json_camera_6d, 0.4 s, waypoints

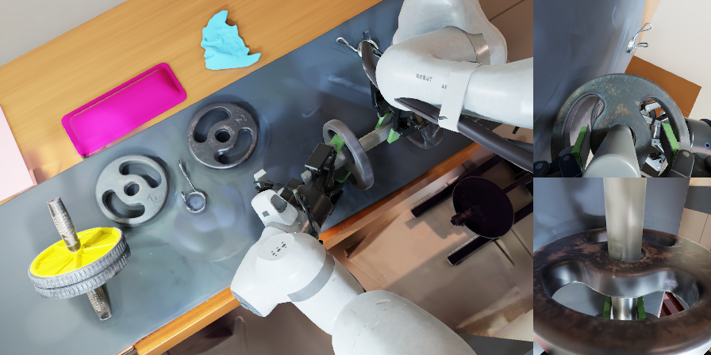R 236 -93 989, -3 54 84, 53 72 -44, 28. L 146 -48 973, 52 -73 44, -25 -62 -75, 79. Camera 1005, 0 -26 -97
{"right": {"position": [0.236, -0.093, 0.989], "rotation": [0.846, -0.438, 0.304, 0.533, 0.721, -0.443], "gripper": 0.028}, "left": {"position": [0.146, -0.048, 0.973], "rotation": [-0.820, -0.276, 0.501, -0.246, -0.620, -0.745], "gripper": 0.079}}

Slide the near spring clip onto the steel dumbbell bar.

{"right": {"position": [0.235, -0.094, 0.992], "rotation": [0.852, -0.430, 0.300, 0.523, 0.727, -0.445], "gripper": 0.000}, "left": {"position": [0.109, 0.014, 0.981], "rotation": [-0.829, -0.257, 0.497, -0.228, -0.655, -0.720], "gripper": 0.079}}
